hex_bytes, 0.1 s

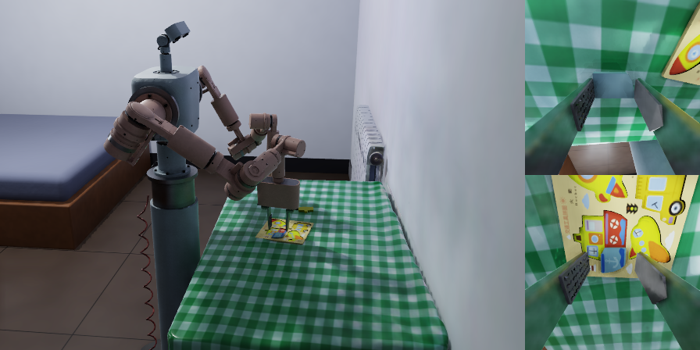R 58 824 1724, 2 99 11, 96 1 -29, 57. L 32 828 1964, -4 100 -8, -10 -8 -99, 48. Camera 869, 0 34 94, 100 0 0

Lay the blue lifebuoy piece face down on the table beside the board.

7EE8028047FB7DA81F4CD8047EF81681882380F784
